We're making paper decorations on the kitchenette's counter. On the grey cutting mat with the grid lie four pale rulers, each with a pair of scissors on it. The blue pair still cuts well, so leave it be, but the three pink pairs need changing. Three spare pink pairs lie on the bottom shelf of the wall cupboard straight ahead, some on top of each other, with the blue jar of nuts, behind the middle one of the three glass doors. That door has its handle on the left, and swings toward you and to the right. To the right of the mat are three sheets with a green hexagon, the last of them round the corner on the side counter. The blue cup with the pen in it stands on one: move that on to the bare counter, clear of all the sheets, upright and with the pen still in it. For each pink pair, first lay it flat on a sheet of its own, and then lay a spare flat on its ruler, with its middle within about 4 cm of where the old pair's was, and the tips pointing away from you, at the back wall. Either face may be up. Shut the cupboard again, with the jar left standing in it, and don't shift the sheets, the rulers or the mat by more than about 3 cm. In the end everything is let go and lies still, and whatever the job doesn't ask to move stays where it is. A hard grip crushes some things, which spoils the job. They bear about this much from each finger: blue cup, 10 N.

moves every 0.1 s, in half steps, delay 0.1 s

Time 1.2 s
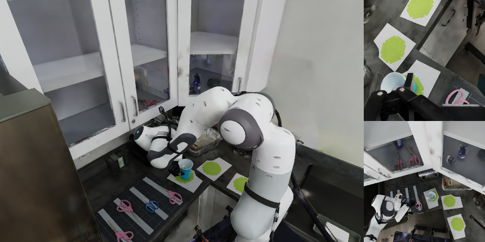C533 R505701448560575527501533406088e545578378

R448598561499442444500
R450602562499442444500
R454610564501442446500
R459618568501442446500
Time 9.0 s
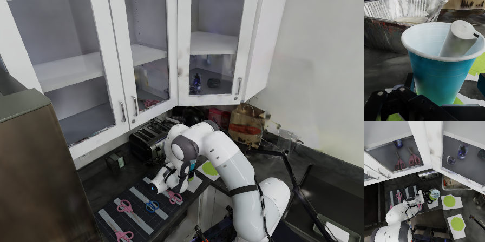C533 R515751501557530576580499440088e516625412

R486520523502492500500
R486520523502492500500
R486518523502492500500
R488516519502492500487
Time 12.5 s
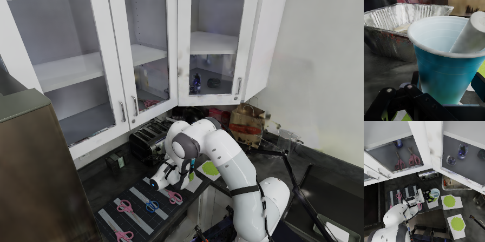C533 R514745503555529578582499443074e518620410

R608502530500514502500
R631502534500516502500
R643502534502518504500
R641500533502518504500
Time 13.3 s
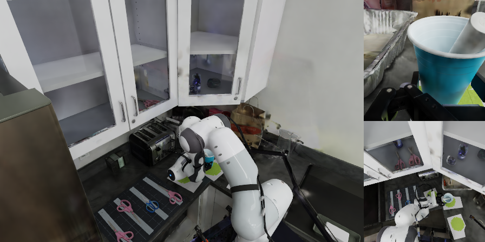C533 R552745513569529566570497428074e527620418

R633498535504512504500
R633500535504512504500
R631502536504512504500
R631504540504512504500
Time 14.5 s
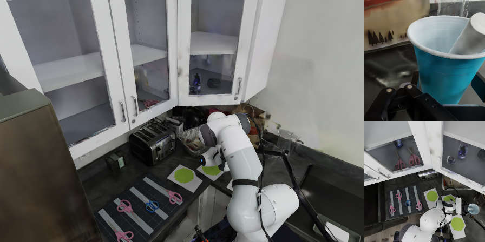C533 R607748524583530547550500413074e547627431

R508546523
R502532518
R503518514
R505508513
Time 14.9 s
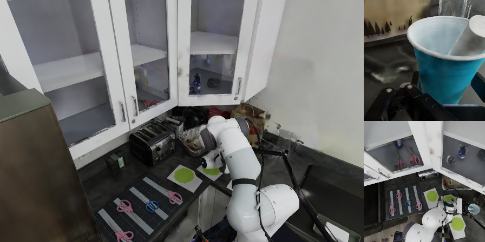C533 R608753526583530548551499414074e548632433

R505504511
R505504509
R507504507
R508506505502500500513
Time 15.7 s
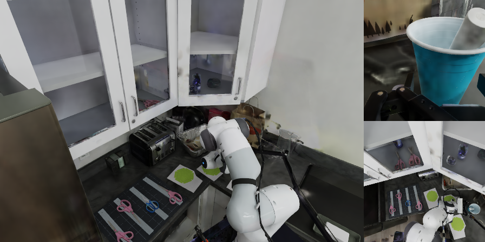C533 R609754527583529548551499414088e548634433

R496500502
hold
hold
hold
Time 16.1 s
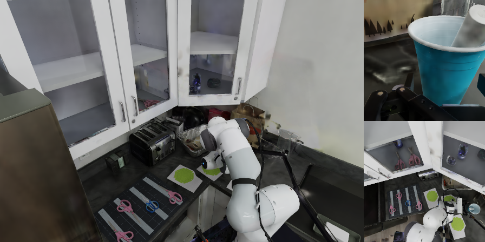C533 R608754527582529549552500414088e548634433

hold
hold
R477498484
R453498469
R409496441
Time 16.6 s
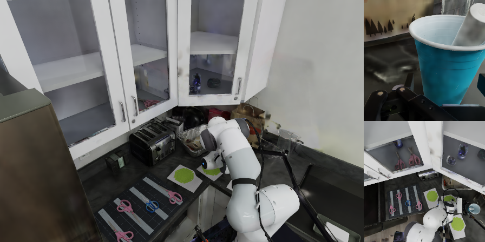C533 R606755527582530550552500415088e547634433

R375490416
R351472396499510506500
R342454385501518514500
R348430383500528526500
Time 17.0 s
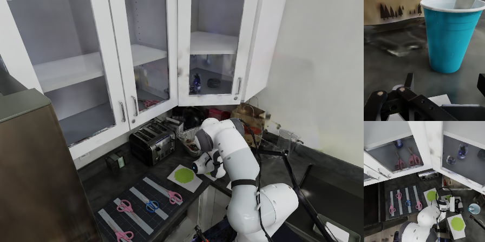C533 R585757518581532549551503414088e541629429

R358412384501536536500
R368404385500540544500
R372404386499542548500
R371416381497544552500
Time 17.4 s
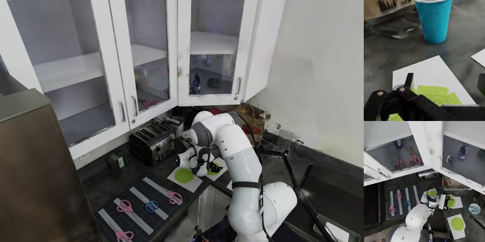C533 R561747505580548536533515407088e537616422

R365430377497546554500
R361450376497546558492
R361464378496548560492
R360482384498550562488
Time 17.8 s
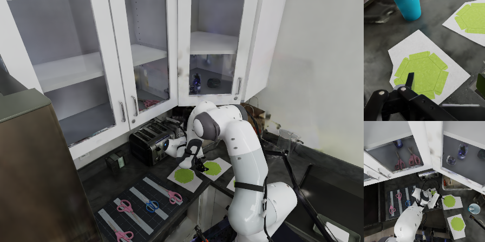C533 R537738491569570520506521403079e539603414

R360496390500550564494
R361504395502552566489
R361510397502552566493
R361510399502552566488
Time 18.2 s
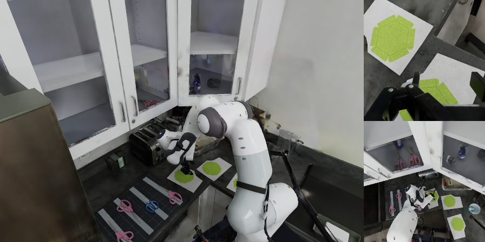C533 R514738478546589507475520405067e542597410

R361508399502552564493
R367506401502550562489
R374504406503548558495
R405500423502540546494
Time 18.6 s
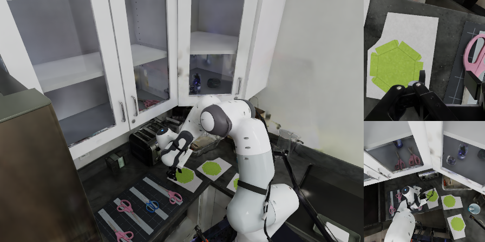C533 R491741466515599501449509415054e544595408

R435498440501532536500
R470494461500520522500
R492492475499512512500
R506492482499508506500
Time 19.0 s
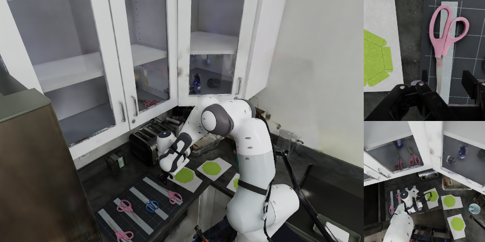C533 R482742460502600500439501421052e544594407

R507492487500506504500
R507492485498506504500
R505492484
R507494487
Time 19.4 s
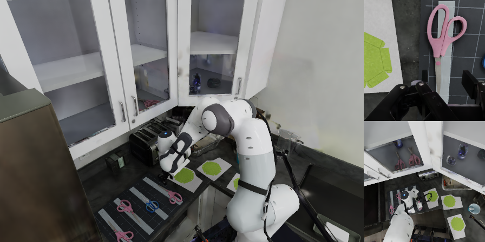C533 R482741459501600500437500423052e544593407

R505494492
R504496496
hold
hold
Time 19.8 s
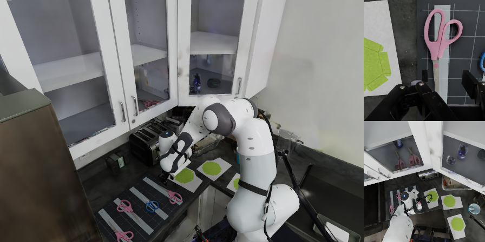C533 R483740458500600499436500423052e545592405

R500504502
R500504502
R500504502
R498504504
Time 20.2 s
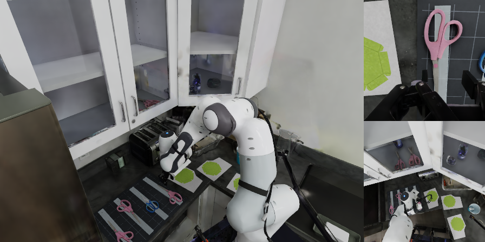C533 R483740457500600499437500423052e545592406

R498504504
R498504502
R498504502
R498530502498500502500
R498556502496500504500
R498594500493500505500
R496624502493498505500
R494624503494498503500
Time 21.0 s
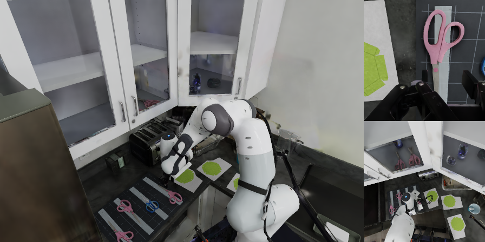C533 R484748456498600497436496423052e543597410

R489612509
R485584513
R483558514
R483534514
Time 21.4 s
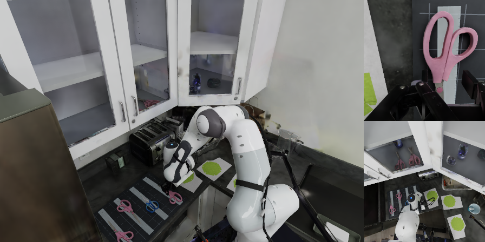C533 R484762456496600494436493424052e541605417

R487518513504496498500
R491510513504496498500
R493508511504496496500
R495508510504496496460
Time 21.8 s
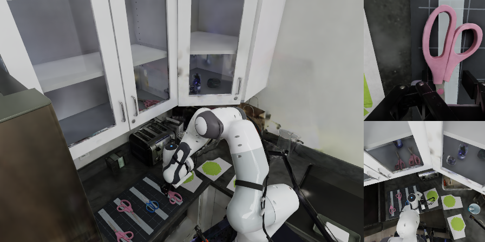C533 R483763456495600494436492424052e540607418

R495508508504496496460
R493508505502498496460
R496506504502502498460
R496506502500502498467
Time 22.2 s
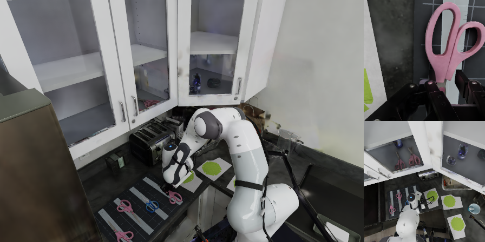C533 R482764457496600496438495422033e539608417

R500506500500502498467
R500482498498502500467
R502456498
R502418498
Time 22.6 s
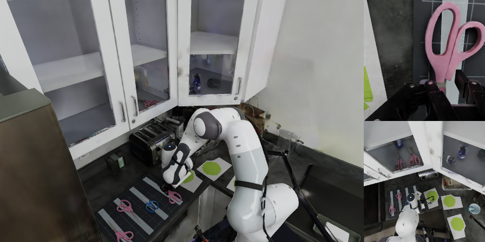C533 R482763458496600497437495422033e539607417

R504382496
R507376491
R515384485
R520416476
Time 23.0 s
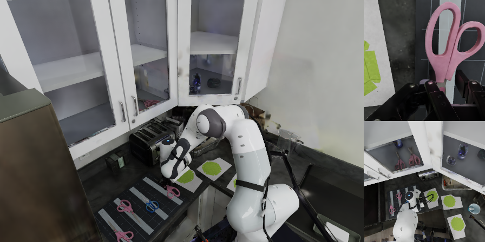C533 R479752461496600498437496423033e541602414

R525448470
R523468470494498499490
R521478470494498499490
R519478474494498499490
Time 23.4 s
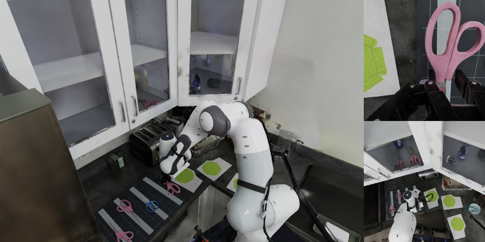C533 R480748460497600498436497423033e543598411

R516476477
R516476481
R513480487
R509486493
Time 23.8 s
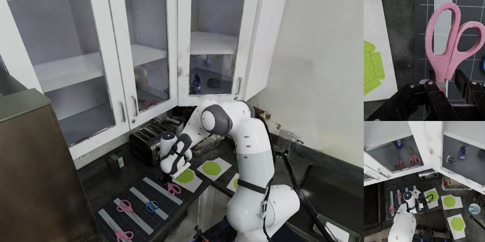C533 R482746458497600496437495423033e544596410

R502494496
hold
R496506502
R496506502
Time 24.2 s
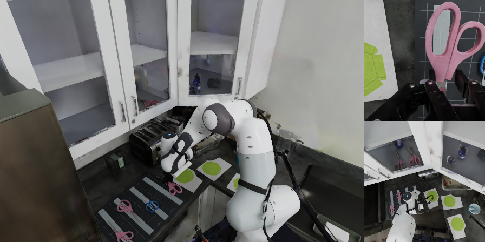C533 R483744457497600496437495422033e545595409

R496506504
R496506504
R496506504
R496506504
R496506504
R496506504
R496504504
R495504506
R495502506
R495502506
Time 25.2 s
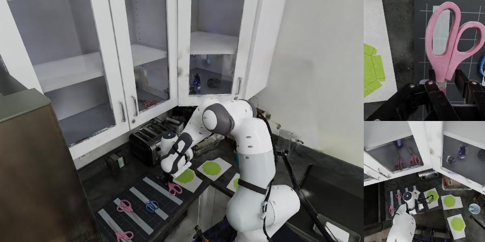C533 R483745457497600495437495422033e545595409

R498500504
hold
hold
hold
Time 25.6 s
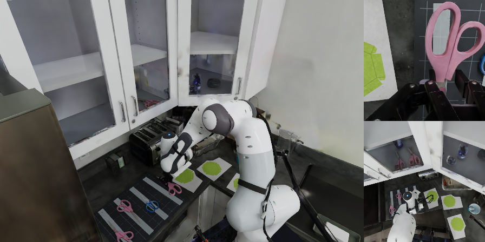C533 R482745458497600496437495423033e545595410

hold
R515500507500516500490
R531500515500532500490
R554500527500556498490
R571498537500576498490
R583496540502588498490
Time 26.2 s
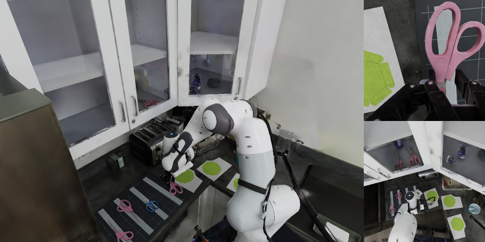C533 R488746461497600495422494438033e546595410

R589492537502592498490
R594488529502594498490
R596486525502594498490
R599484519502596498490
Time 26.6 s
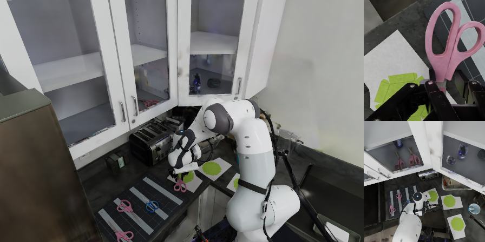C533 R501747469496600495402495480033e548595410

R601484518502596498490
R605484512502596496490
R608484510502596496490
R610484504502596496490
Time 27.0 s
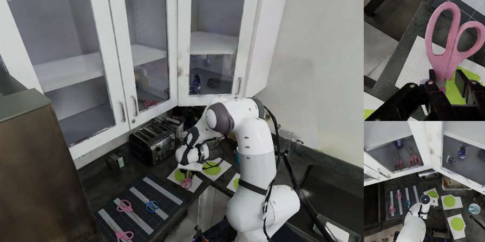C533 R517747474496600497404497528033e550594410

R612486503502596496490
R617486497502596498490
R621488493502596498490
R628488486502596498490
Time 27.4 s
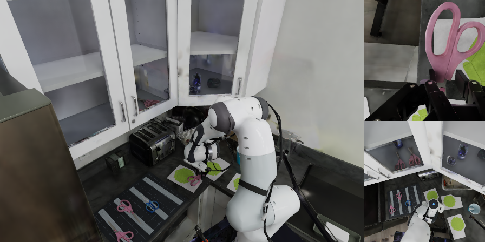C533 R534747477497600498428499570033e553592409

R632488480502596496490
R643488471502596498490
R650490466502596498490
R656490460502596498490
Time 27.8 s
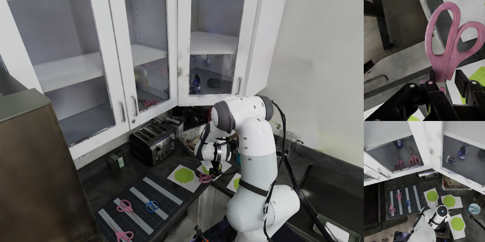C533 R555748476498600499469500595033e556591409

R661490457500596498490
R661490455500596498490
R659490455502596498490
R655498456502596498490
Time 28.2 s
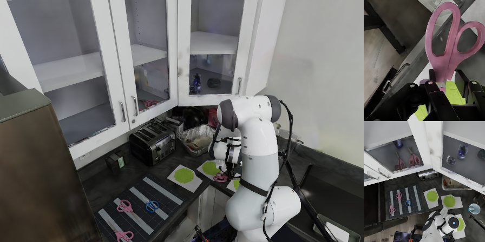C533 R581749471499600499517501599033e562591409

R653506458502594498490
R620536465502574498490
R589566472500556498490
R550582483500536498490
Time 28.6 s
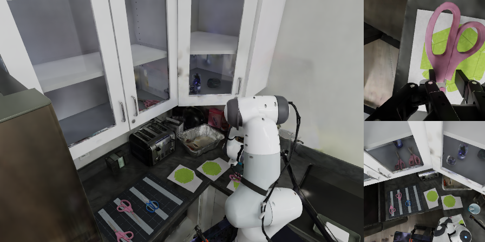C533 R601751466499600500554501584033e569593412

R520592496500520498490
R504578502500510498490
R499562506
R503536508
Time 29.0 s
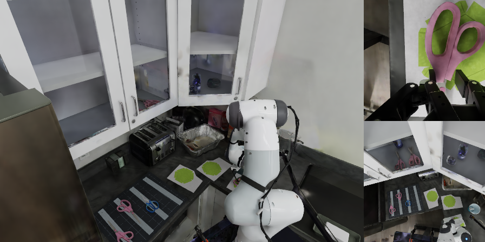C533 R603762464500600498560501580033e572599418

R505518509
R505506507
R504504502
R504504500
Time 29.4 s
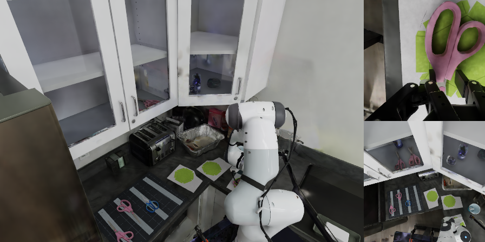C533 R603764465500600499560501580033e572602420

R504504498
R502504498
R502502498
R500502496500500500519
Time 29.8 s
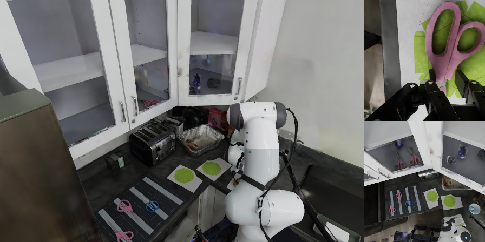C533 R604764466500600500561500579033e573602420

R500502496500500500519
R500502496500500500519
R500502498500500500512
hold
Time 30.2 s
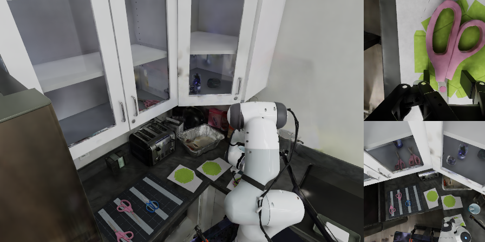C533 R604765465500600500561500579052e574602421

hold
R498496502
R500496500
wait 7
R498468500
R496442500
R465404489500484500500
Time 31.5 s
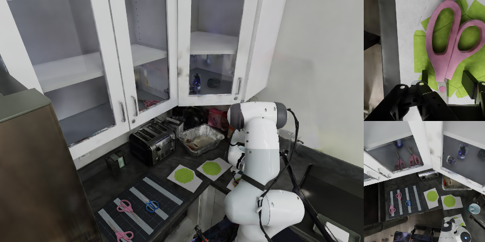C533 R604763466500600501561499579052e572600419

R430374475498468500500
R376390456498444500500
R335418440498428498500
R316452426498418498500
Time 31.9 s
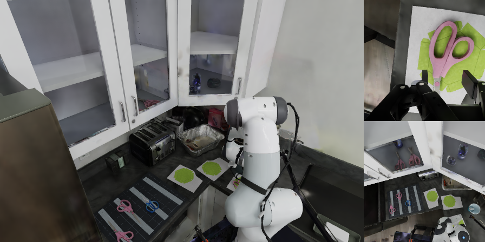C533 R592749466501600503542497591052e566591409

R318474425501412494500
R326484429503410494500
R329488436503408494500
R331488442505408494500
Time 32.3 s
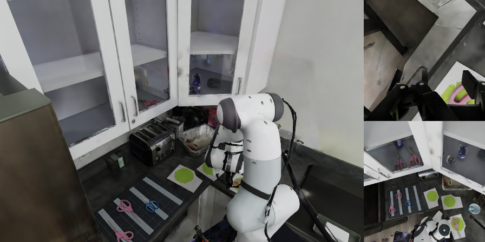C533 R563746457501600504498496600052e556585400

R332486446505408494500
R330488446505408494500
R330488446505408494500
R330490448507410495500
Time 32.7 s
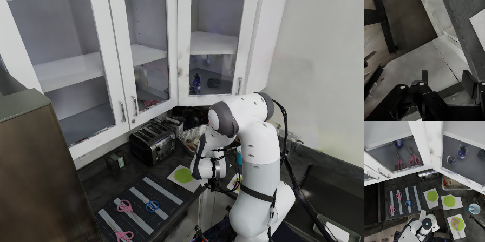C533 R536745450500600507452494588052e548583394

R334490448507410495500
R336492452507410493500
R335492458505408492500
R334494466507408493500
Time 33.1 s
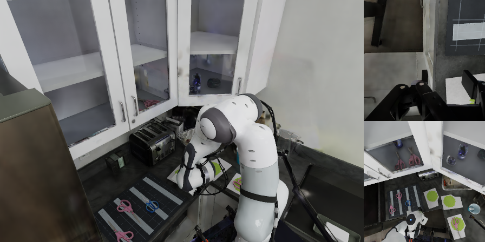C533 R509743441497599510418492556052e539583387

R336498469505410490500
R336506467503410488500
R333510464503410486500
R331514464503410486500
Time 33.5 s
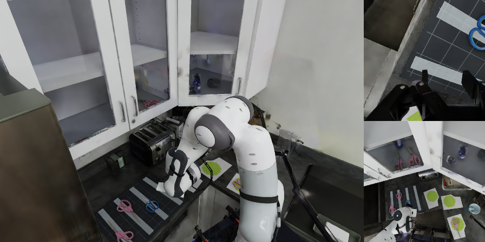C533 R483739435493599512401491513052e533584383

R328516466505408486500
R328518466505408486500
R328520468507408487500
R336522470507414487500
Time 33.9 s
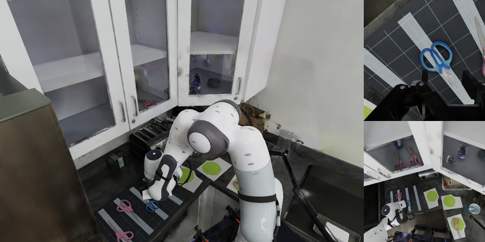C533 R456738428489599511406493466052e526588382

R344524473507418487500
R379526483505436488500
R410526492505452488500
R451528503503472490500
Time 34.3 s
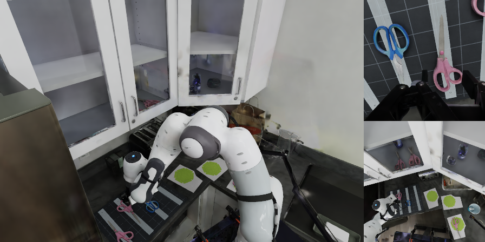C533 R435737422487599510424496435052e520594383

R479526510503484490500
R495524510503492490500
R503522508501496490500
R505520507501496492500
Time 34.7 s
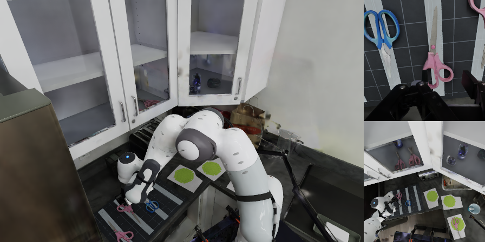C533 R432738423487599509428497431052e518596384

R505518507501498492500
R501516506501498494500
R500512504
R498506500
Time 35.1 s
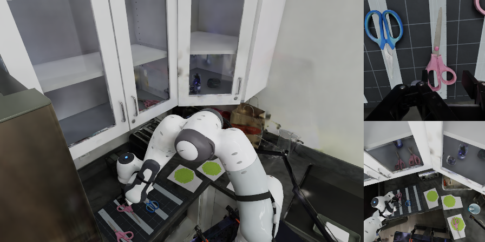C533 R433740424490599510429500430052e517597385

hold
hold
hold
hold
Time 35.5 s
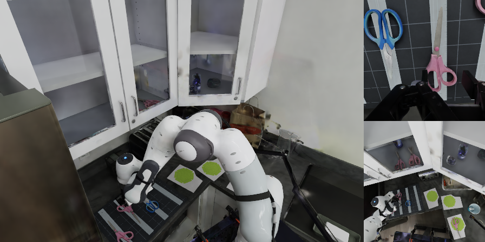C533 R432741423490599509429500430052e516598385

hold
hold
hold
hold
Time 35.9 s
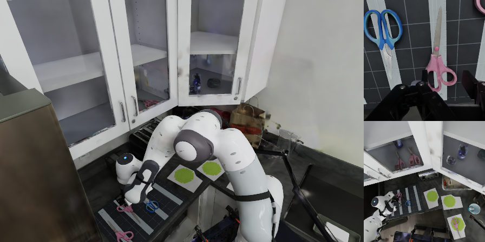C533 R432741423490599509428500430052e516598386

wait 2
R498522504495500493500
R493548507491498489500
R485588513485498487500
R476624518483496486500
R472630515485496489500
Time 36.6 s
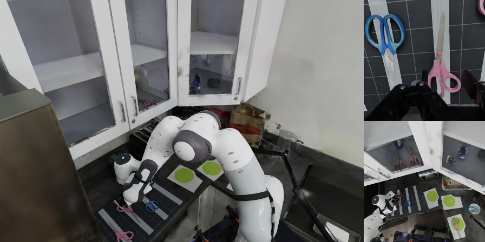C533 R433747424498600505428502430052e514603389

R473624512487496493500
R474594504490498497500
R476568500494498501500
R480538498494498501500
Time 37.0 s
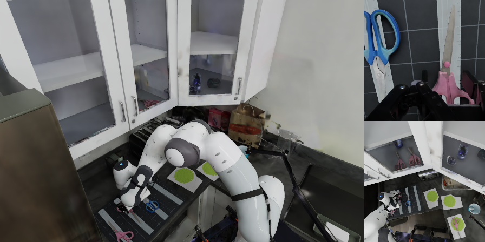C533 R432762426502600502429502430052e508614394

R484520498
R486512499
R490510497
R492512495496498502460
